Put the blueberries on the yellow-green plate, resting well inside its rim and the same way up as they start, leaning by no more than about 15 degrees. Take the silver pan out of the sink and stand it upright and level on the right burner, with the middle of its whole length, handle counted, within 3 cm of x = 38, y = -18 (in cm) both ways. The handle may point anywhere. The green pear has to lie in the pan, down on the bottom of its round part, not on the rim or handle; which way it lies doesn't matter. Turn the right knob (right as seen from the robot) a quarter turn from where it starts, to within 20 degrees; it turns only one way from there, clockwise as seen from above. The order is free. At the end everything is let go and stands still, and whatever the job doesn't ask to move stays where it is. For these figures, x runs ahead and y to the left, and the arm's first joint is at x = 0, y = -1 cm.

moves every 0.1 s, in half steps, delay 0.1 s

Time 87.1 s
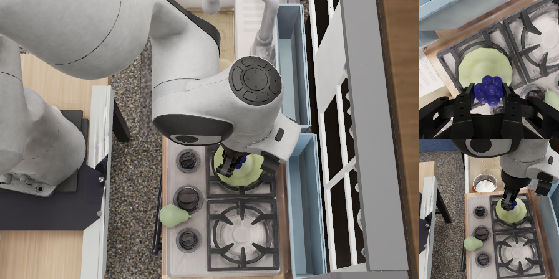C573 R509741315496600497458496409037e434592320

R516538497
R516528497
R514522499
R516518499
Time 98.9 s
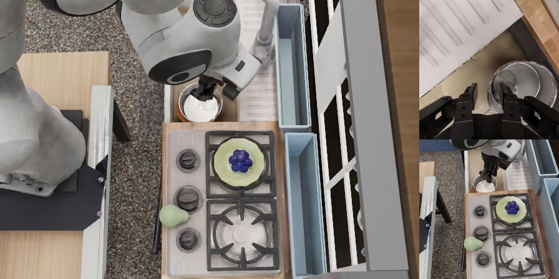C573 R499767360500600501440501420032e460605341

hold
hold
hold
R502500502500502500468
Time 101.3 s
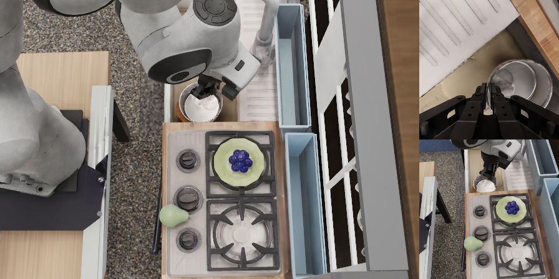C573 R499766360500600501440500420006e457603340

R494408500
R490366501
R488332495
R485312489
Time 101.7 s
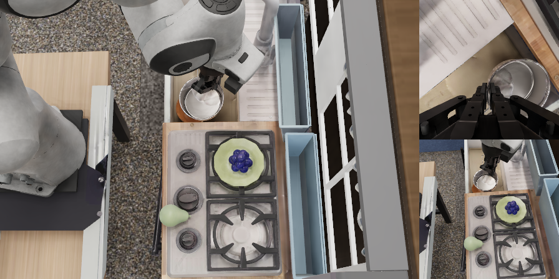C573 R500753360498600499440498420005e444597334

R493330448502490496496
R500358410500478496496
R514414367498466498496
R526462340496460500496
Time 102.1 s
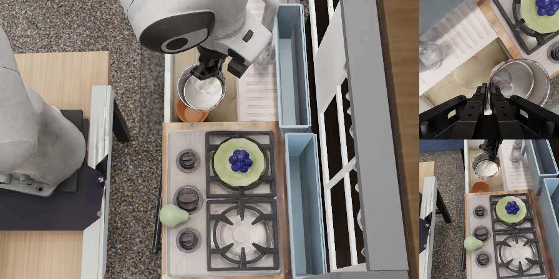C573 R500732354499600498444498417005e422591324

R535498329494458502496
R539514331492456504496
R542518335492456504496
R548520339492454506496
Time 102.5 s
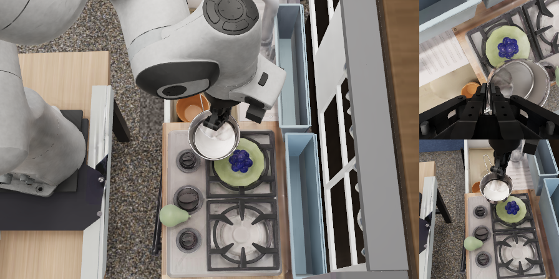C573 R504728325500600494463495407005e416591318

R554520344492456504496
R558522346492458504496
R557532358492460504496
R556542368490460505496
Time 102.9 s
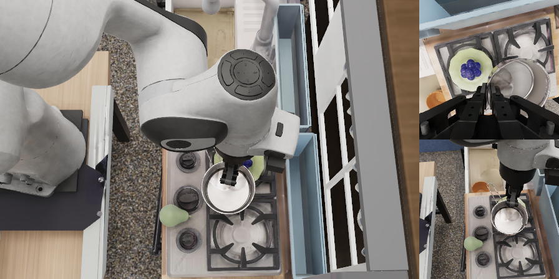C573 R508728305500600492480492402005e419591316

R548562399492468503496
R541580425494476502496
R531580456496484502496
R524576474496490502496
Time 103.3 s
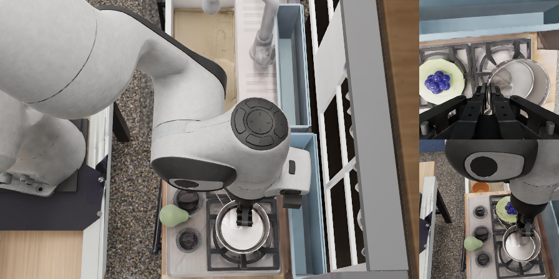C573 R512734291500599489493489401005e430592315

R521564487498494502496
R521554491
R522546493
R522544495
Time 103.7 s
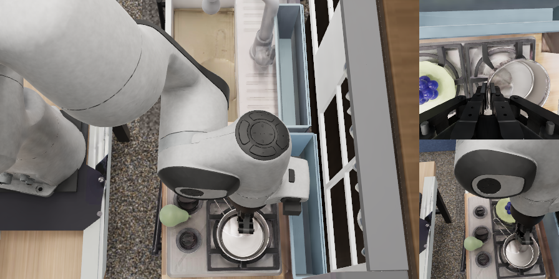C573 R513741289499599487495487401005e440594316

R520534497
R520528497
R520520497
R520516499
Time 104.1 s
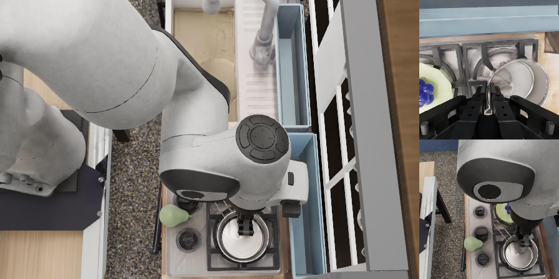C573 R513744289499599487495487401005e443595316

R520514499
R518516499
R516516497
R510514495
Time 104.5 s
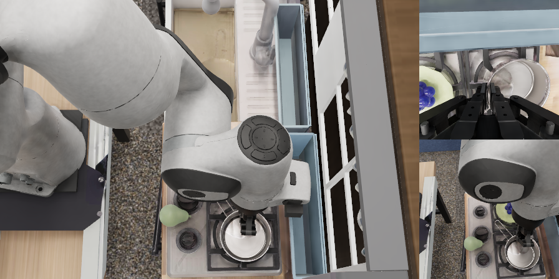C573 R515745289500599488496488401005e445596317

R506510496
R502502496
hold
R496498500
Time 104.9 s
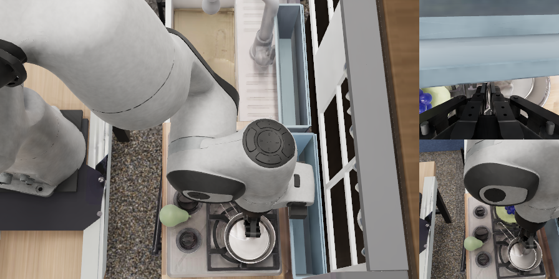C573 R516746288500599488497488401005e448596317

R494498502
R494498502
R494498502
R494498502
R494498502
R494498502
R494498502
R494498502
R494498502
R494498502
R494498502
R494498502
R496498502500500500540
R498498502500500500540
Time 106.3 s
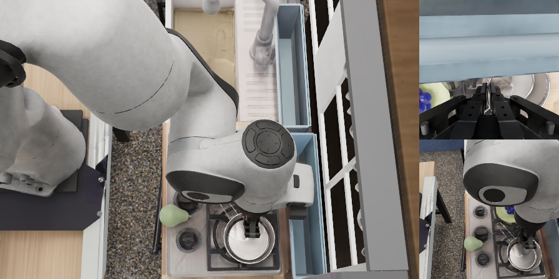C573 R515746288500599488497488401005e447596317

R498498502500500500540
R504496500500500500538
R510494499500500498525
R510492499500500498512
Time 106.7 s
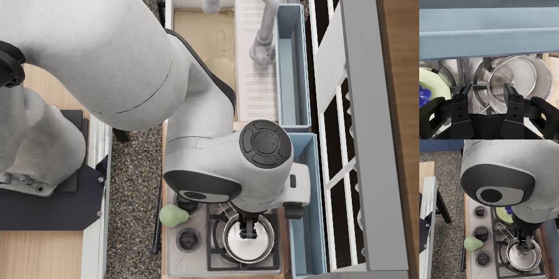C573 R514747289499599488497488401050e447596317

R510494499
R508494499
R506498498
R504500498
